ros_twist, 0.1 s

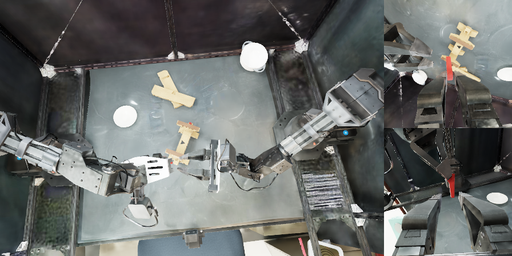R -106 5 255, 17 98 4, 97 -17 -16, 26. L -97 57 276, 27 -41 -87, 8 91 -40, 8. Camera -222 -22 923, 31 -2 -95, -10 -99 -2

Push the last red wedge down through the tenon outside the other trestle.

right_twist: {linear: {x: 0.001, y: -0.018, z: 0.078}, angular: {x: 0.00, y: 0.00, z: 0.00}}
right_gripper: {position: 0.026}
left_twist: {linear: {x: 0.011, y: 0.118, z: 0.039}, angular: {x: -0.31, y: -0.04, z: -0.31}}
left_gripper: {position: 0.000}
